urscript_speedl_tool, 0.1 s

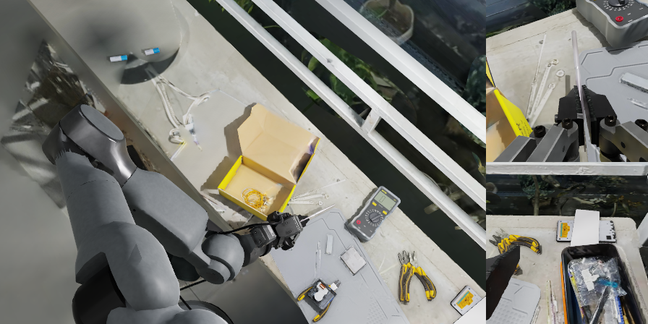R 436 946 -56, 61 56 56, 68 0 -73, 100. L 158 1080 269, 67 61 42, 45 11 -89, 4. Camera 1146, 0 93 36, 100 0 0

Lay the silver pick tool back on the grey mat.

speedl(in_tool([0.000, 0.000, 0.000, 0.00, 0.00, 0.00]), a=5) # right
rq_move(0) # right
speedl(in_tool([-0.039, 0.086, 0.050, 0.06, -0.03, -0.37]), a=5) # left
rq_move(255) # left
